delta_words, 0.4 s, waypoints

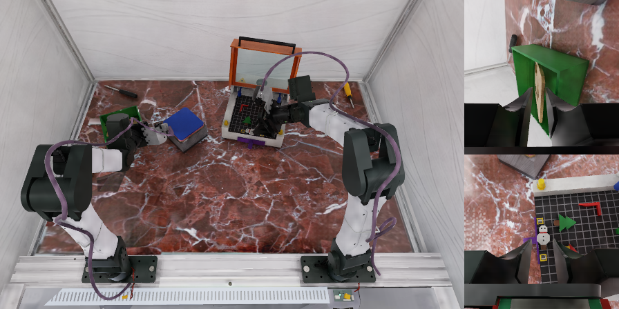R 90 750 554, -81 54 25, 27 -3 96, 33. L -341 790 566, 1 54 84, 21 82 -53, 18. Camera 857, 1 86 51, 100 -1 0

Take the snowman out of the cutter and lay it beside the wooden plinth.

R right 6 down 14 away 2 tipaway 0 close 1 L up 50 near 28 tipaway 1 open 1
